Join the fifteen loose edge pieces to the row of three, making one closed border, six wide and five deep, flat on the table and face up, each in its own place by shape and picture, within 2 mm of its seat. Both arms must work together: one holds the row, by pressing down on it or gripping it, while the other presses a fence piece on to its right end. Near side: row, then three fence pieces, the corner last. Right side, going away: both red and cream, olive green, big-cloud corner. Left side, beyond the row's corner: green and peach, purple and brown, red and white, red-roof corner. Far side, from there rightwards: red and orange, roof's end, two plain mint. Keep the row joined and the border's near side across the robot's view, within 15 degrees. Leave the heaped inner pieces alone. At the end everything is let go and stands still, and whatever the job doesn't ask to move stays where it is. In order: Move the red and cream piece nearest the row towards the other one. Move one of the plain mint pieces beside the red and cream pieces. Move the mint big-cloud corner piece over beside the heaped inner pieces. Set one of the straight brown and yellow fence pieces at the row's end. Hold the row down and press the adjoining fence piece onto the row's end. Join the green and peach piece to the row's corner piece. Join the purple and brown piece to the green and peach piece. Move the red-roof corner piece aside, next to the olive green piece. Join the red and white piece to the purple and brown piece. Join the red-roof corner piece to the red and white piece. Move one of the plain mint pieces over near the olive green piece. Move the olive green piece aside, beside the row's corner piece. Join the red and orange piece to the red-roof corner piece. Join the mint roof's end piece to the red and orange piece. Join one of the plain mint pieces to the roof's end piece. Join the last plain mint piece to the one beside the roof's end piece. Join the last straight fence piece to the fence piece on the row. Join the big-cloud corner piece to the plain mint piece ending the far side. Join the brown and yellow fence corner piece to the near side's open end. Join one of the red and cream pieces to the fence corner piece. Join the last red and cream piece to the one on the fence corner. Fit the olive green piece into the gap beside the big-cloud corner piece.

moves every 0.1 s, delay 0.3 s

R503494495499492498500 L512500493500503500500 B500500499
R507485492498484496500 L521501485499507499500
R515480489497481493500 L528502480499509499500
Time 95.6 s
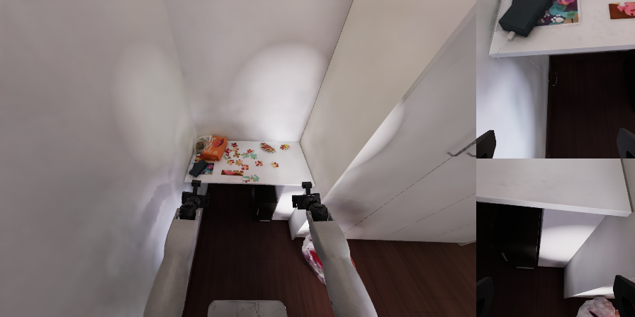C546 R588688359509565576599487499090e580654209 L445686362494562578599514496090e451654210 E500547

R522479488497481492500e570484494 L523505478499508500500
R517478487497479492500e571479496 L522504479499507500500
R512479486497477493500e572474497 L523502481499508500500
R514478485496476492500e573469499 L526501481499508500500
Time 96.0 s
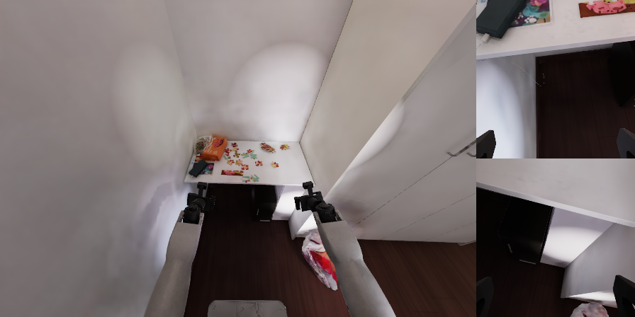C546 R590683356497567574596482520090e594651207 L456686356503563578598512486090e450654206 E500547

R515477484496475492500e574464502 L524501481499508500500
R517474485496474491500e574460504 L524501480499508500500
R516474484496473491500e572456506 L524502480499508500500
R515474483496472491500e569452508 L524502481499508499500
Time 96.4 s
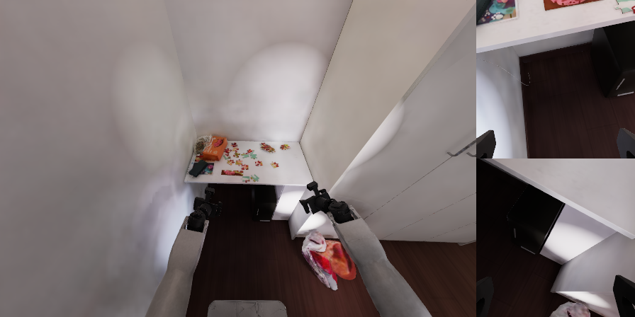C546 R592678351484571569587477543090e614643206 L468686349513564576596511475090e448653200 E500547

R516473483496472491500e566450510 L524502481500508499500
R516472482496471491500e562448512 L524501481500508500500
R517472482496471491500e557447513 L525502480499508500500
R517471483496472491500e551447514 L525502481499508500500
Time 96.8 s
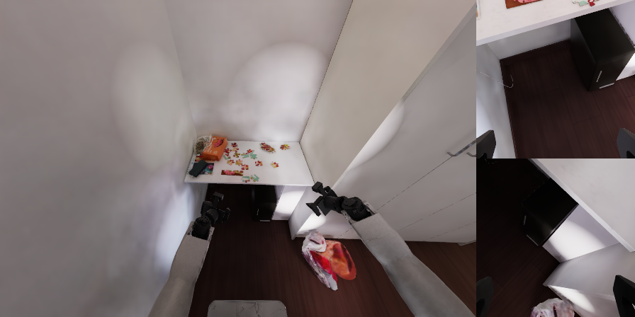C546 R595673346472575560571474565090e633632208 L479686342522564574593509464090e445653196 E500547

R516471485496472491500e545449516 L523501482500508500500
R516471486496473491500e538452516 L523501482500508500500
R516472487497475491500e531457515 L524502481499508500500
R515474490498478492500 L525502481499508499500
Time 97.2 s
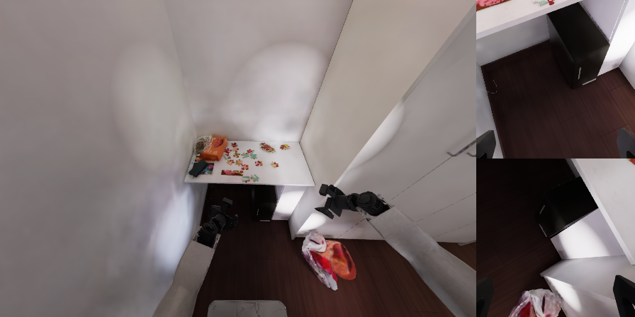C546 R598666339462581545545474585090e648617211 L491687335532564570588508453090e443652193 E500547

R512477491498481494500 L525501482499508499500
R510479491498481494500 L524501482500508500500
R510480490497481494500 L524501482500508500500
R511479492498481494500 L524501482500508499500e500499495
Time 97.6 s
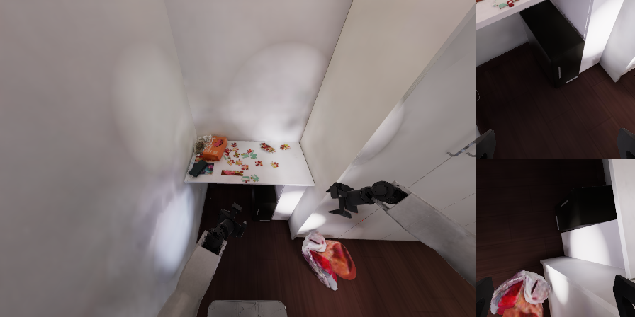C546 R603658333458587527512475596090e659603215 L502687328540565565582506443090e441651191 E500547

R512477494499482494500 L524502482499508499500e501499495
R512478493498482494500 L525501481499507499500
R511479491497481494500 L528500481499508499500
R511478492498481494500 L527500482500508500500
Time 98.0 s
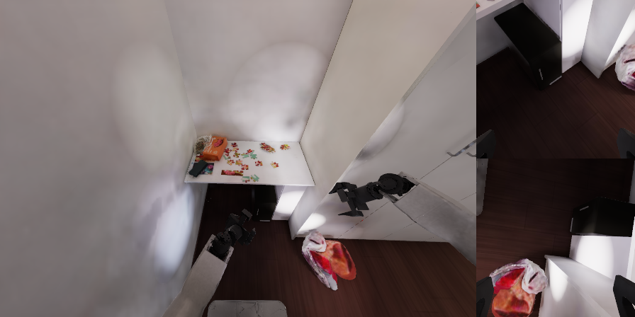C546 R606652328459590512484480597090e663595219 L512687320548565559575505434090e440651190 E500547

R511478493499481495500 L524501483500508500500
R511478492498481495500 L524501484500508499500
R510479491498481494500 L523500485500508499500
R508480492499483495500e507480509 L522501486500507500500
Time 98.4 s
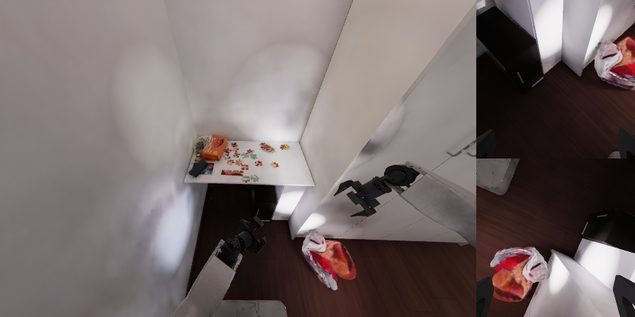C546 R610645322465594496456487589090e665590223 L525688312556565552567502426090e441651189 E500547

R506482494499486496500e507477508 L518502488500506500500
R509482497499489496500 L514502491500505500500
R506484502501493498500 L506502495
R503488500501494498500 L505502496500502500500
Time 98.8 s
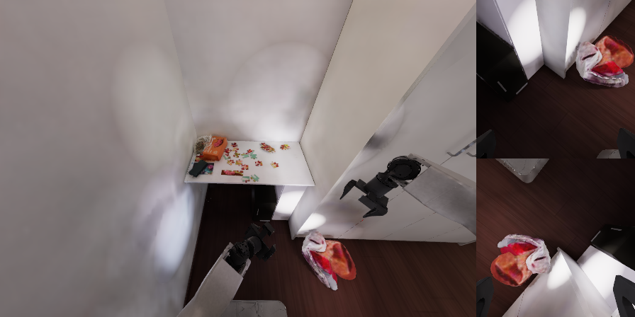C546 R613641317474595484435495576090e666585225 L535687305562564546559501419090e440651191 E500547

R502492497499494498500e504485504 L506502495500502500500
R502492497499494498500e505483505 L507502494500503500500
R505488501501494498500 L506502495
R506483505502495498500 L504502497500502500500e504501498
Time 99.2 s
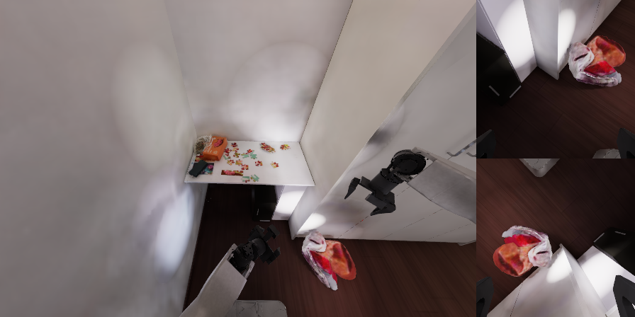C546 R614638316478596480428498570090e668581227 L539687304564564544556501417090e441651191 E500547

R504488501501496499500 L504502497
R502492499500496499500e503489502 L506502495499502500500
R502494498499496499500e503488503 L504501496
R502492502 L501502497
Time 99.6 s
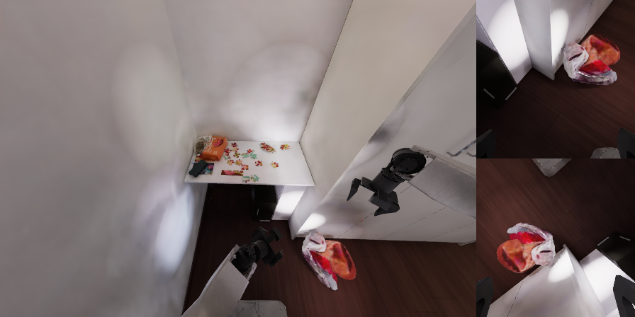C546 R616634316482596480424499565090e668577228 L541687302565563541553501415090e441651192 E500547

R503488507 L499503500
R502493504 L498503500
R501496501 L497503500
R501497501 L497502500
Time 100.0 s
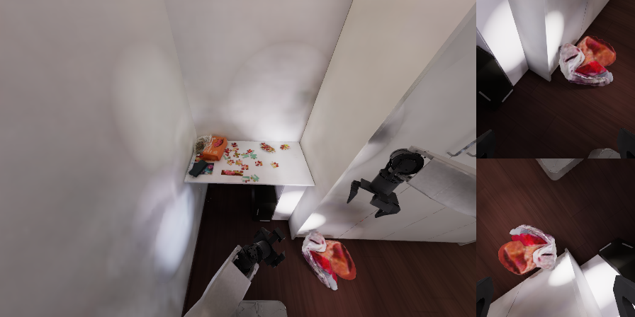C546 R615634315483596478422500562090e669575229 L543687301566563540552500415090e442651192 E500547

R501497501 L498502500
R501498501 L499502500
R500498500 L499502499
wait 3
Re502494501
Re502488502
R501497503e503486503
R501494505e502486503
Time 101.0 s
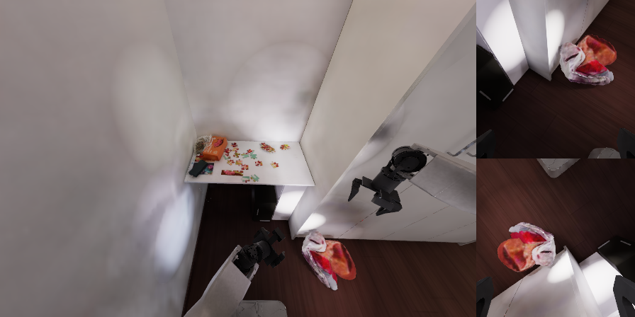C546 R616634314483596477421501562090e669574229 L543687301566564540552500415090e442651192 E500547

R501497503e502486503
R501501499e502487502
Re502487502
Re502487503
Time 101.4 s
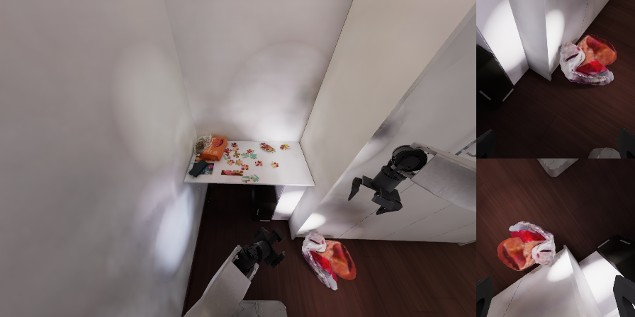C546 R616633315483596478421500562090e670570230 L543687301566564540552500415090e442651192 E500547

Re502487503
R501499501e502488503
Re501489502
Re501489502
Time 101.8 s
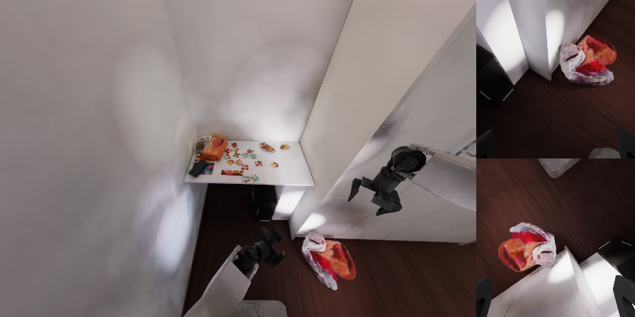C546 R616633315483596478421501562090e670567231 L543687301566564540552500415090e442651192 E500547

Re501489503
Re501489503
Re501490503
Re501490503
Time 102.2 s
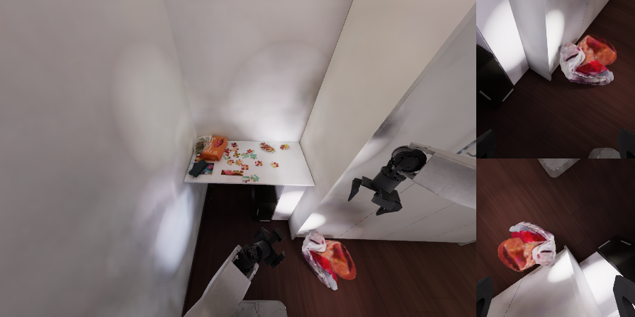C546 R616633315483596478421501562090e671564231 L543687301566564540552500415090e442651192 E500547

Re501490503
Re501490503
Re500490503
Re500480503
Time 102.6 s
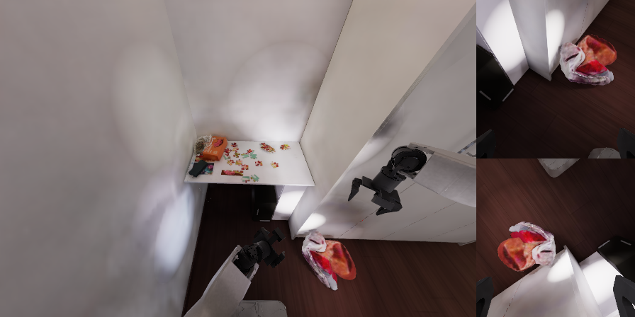C546 R616633315483596478421501562090e671561232 L543687301566564540552500415090e442651192 E500547

Re500471505
Re499464508 Le503470499
Re498460509 L500498500e504463500
R502495500e497462510 L500494500e504460500
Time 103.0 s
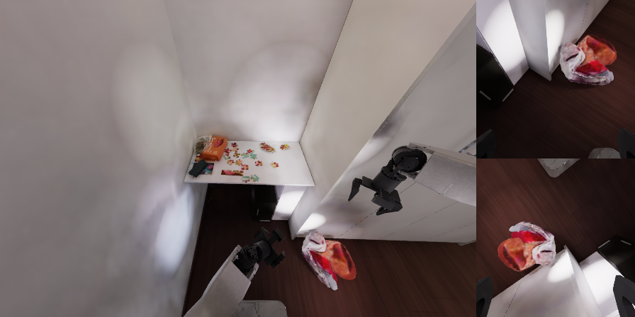C546 R616634315483596478421500562090e671557233 L543688301566564540552500414090e442650192 E500547

R501495499e497463509 L501495500e505460501
R502501493e497464509 Le505460502
R502503491e497465509 L499503500e505460503
R502502491e497465509 L499502500e506460504
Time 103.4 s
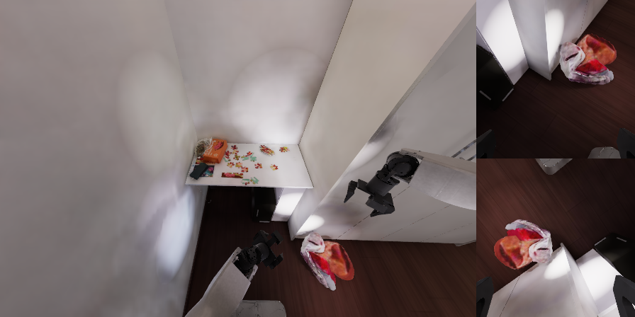C546 R618635318482596480421498562089e673551236 L545689301566564540552501415090e446645192 E500547

R502501496e496466510 L500502500e507460504
R501502498e495468512 L500502500e508461505
R500503498e495470512 L500503500e508461506
R501505496e495471512 L500503500e508461507
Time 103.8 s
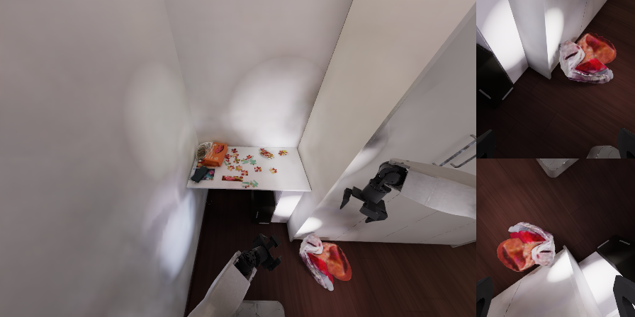C545 R616645317482596479423500563089e669553238 L542700303566564539550500413090e442645196 E500547

R501505497e495475511 L499504500e507466507
R500504499e496483508 L500503500e505475505
R499504500 L500503499
R500505500 L501504499
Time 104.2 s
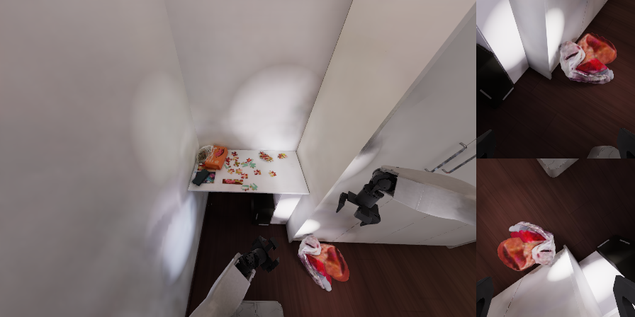C546 R616659317483596478421500562089e669561242 L542714303565564540552501415090e446651194 E500547

R501506501 L500507499
R500506500 L500508499
R499504500 L500504500
hold
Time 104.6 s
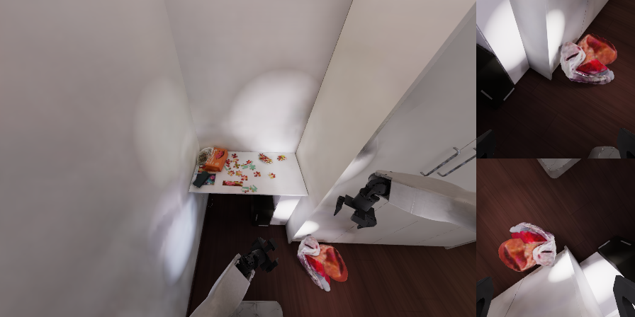C546 R621667318483596478421501562089e673565244 L546722303565564540552501415090e452654196 E500547

hold
hold
B503501505
B506502511
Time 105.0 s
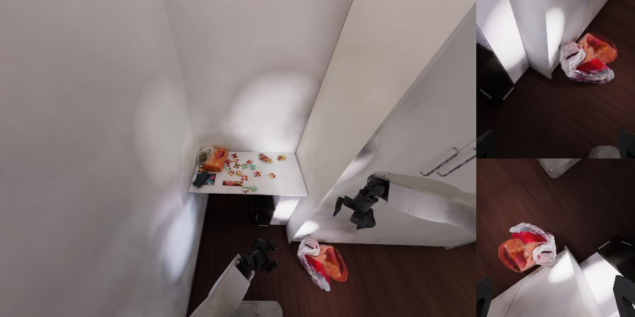C546 R620669318483596477421501561089e673566245 L546723304565564540552501415090e452654197 E500547

B508502516
B510503518
R500498501 B511503519
B512504519
B512504519
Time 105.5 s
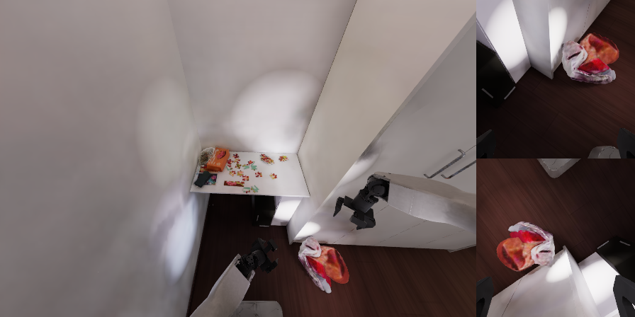C546 R614666318483596477421501561089e667563246 L540721303565564541553501415090e446652196 E500547

B512504519
B512504519
B512503519
B512503519
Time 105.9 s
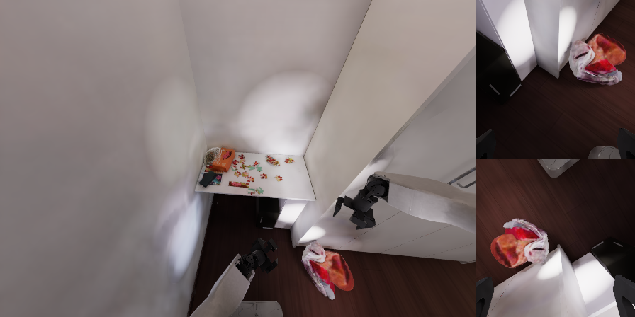C545 R611665320484596477420501560089e665562249 L537719304564564542554501416090e445651195 E500547

B512503519
B512504519
B512504519
B512504519
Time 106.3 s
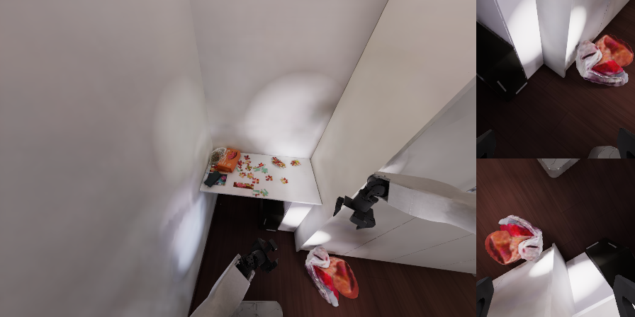C546 R616666317483596477421501561089e668563244 L542721302565564541552501415090e448652195 E500547

B512503519
B512503519
B512503519
B512504519
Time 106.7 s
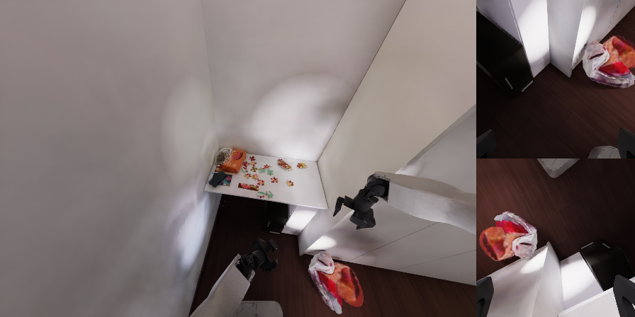C546 R618669318483596477421501561089e670566245 L544724303565564541552501415090e449655196 E500547

B512504519
B512504519
B512503519
B512503518
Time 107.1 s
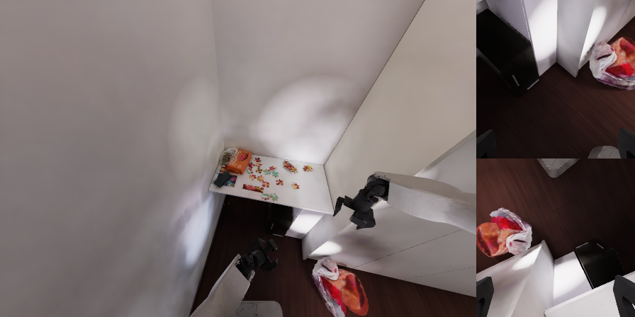C546 R614666317483596477421501561089e667563245 L540720303565564541553501415090e446652195 E500547

B512503518
B512503519
B512503519
B512503519
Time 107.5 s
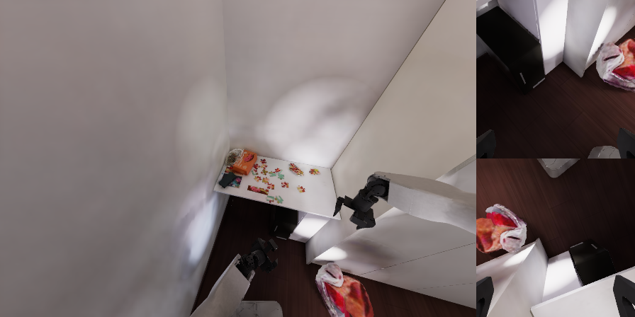C546 R614667315483596478422501562089e665564242 L539721301566564540552501414090e444652195 E500547

B512504519
B512504519
B512504519
B512503519
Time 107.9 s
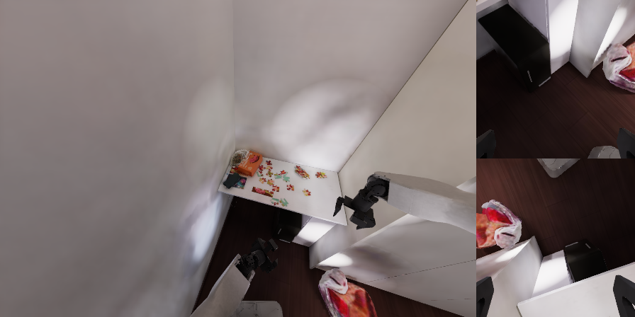C546 R615670315483596477421501561089e668567243 L541724300565564541553501415090e448655193 E500547

B512503519
B512503519
B512503519
B512503518
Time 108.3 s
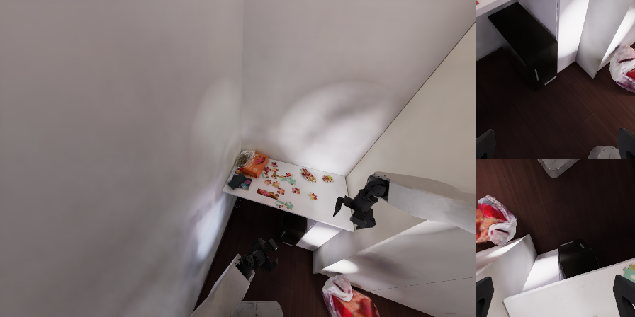C546 R618667320483596477420501560089e672564248 L544722305565564541553501415090e452653197 E500547

B512503518
B513503519
B513503519
B513503519
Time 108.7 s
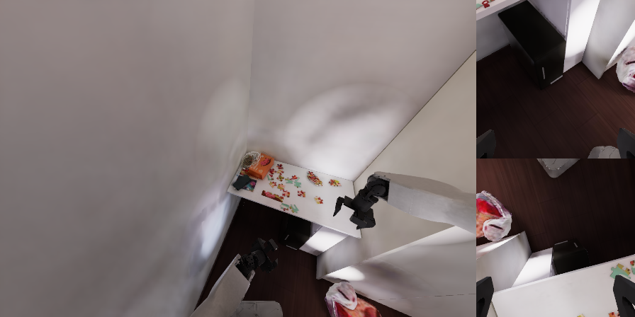C546 R617666318483596477420501560089e670562247 L543720303565564541553501415090e450651195 E500547

B512503519
B512503519
B512503519
B512503519
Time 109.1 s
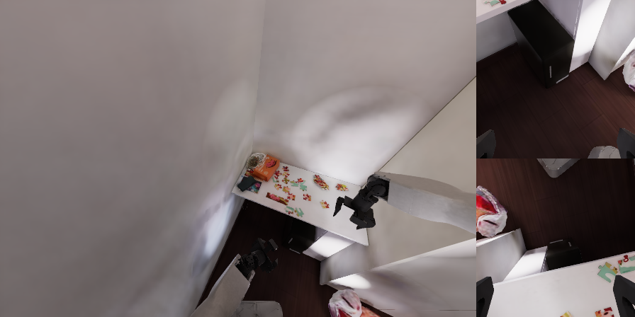C546 R613667315483596477421501561089e666564242 L539721300565564541553501415090e445652193 E500547

B512503519
B512503519
B512503518
B512503518
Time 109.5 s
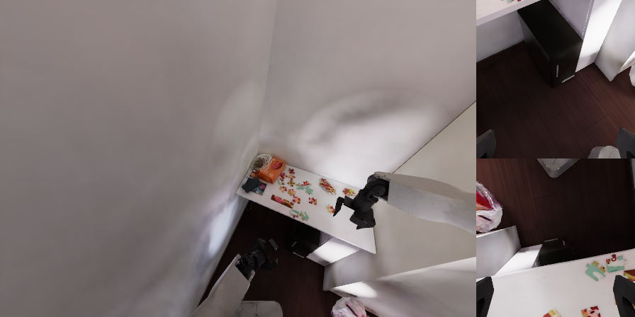C546 R617669318483596477421501561089e670566246 L543723303565564541553501415090e449655196 E500547

B512503519
B512503519
B512503519
B513503519
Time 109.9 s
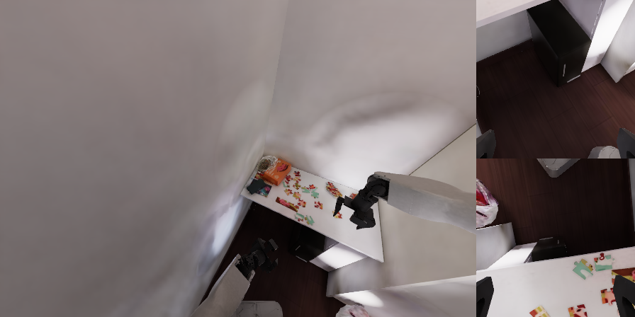C546 R618666315483596478421501562089e670563242 L544721301565564540552501415090e449652194 E500547

B513503519
B513503519
B512503519
B512502519
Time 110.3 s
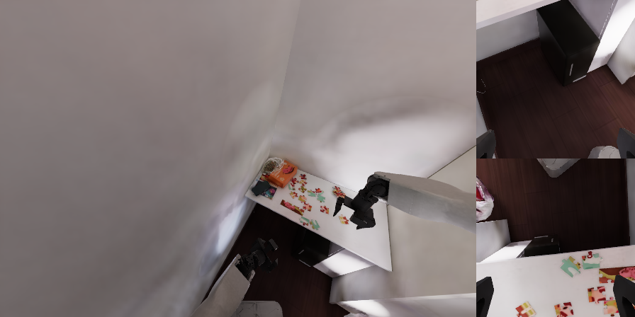C546 R616666319483596477421501561089e669563246 L542720304565564541553501415090e448652196 E500547

B512502518
B512502518
B512503519
B512503519
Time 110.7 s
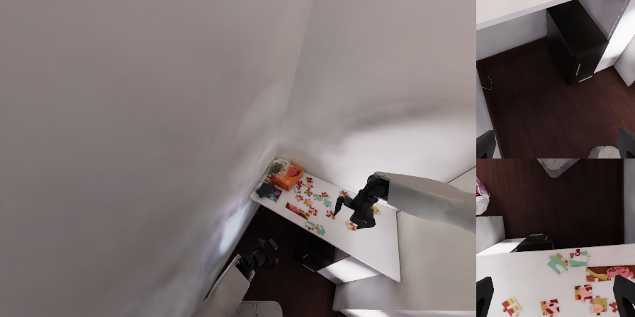C545 R611667319483596477421501561089e664564247 L537722304565564541553501415090e444653197 E500547

B512503519
B512503519
B513503519
B514499513
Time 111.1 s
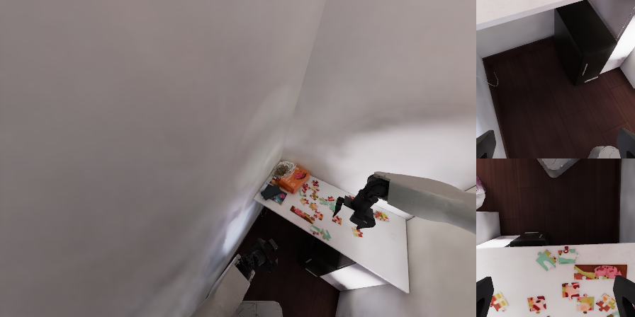C546 R617669316483596477420501561089e670566244 L543724301565564541553501415090e450655193 E500547

B515495507
B516492503
B516490501
B517490500
